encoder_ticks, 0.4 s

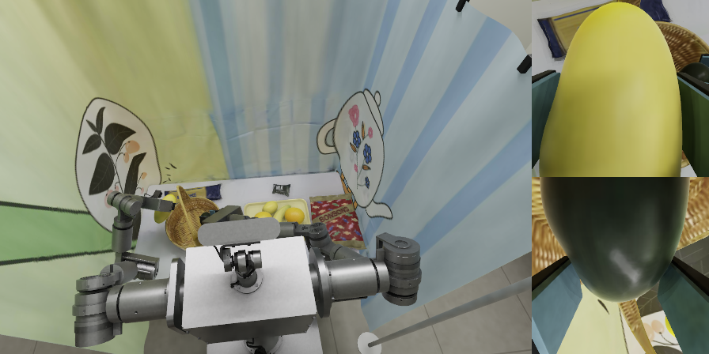R joints 141 -115 -15 37 9 -15 88, 433 190 107, 44 72 -54, -64 67 37, 50. L joints -114 -84 107 -122 -23 115 -12, 452 348 203, 38 -27 -88, -35 -93 13, 61. Camera -194 -42 1269, 57 -3 -82, -10 -99 -3
3653,734,1880,2464,2155,1882,3051,50,747,1089,3265,659,1789,3352,1908,61

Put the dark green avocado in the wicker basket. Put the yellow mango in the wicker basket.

3659,734,1852,2452,2127,1896,3107,45,928,1063,3369,705,1962,3135,2004,56
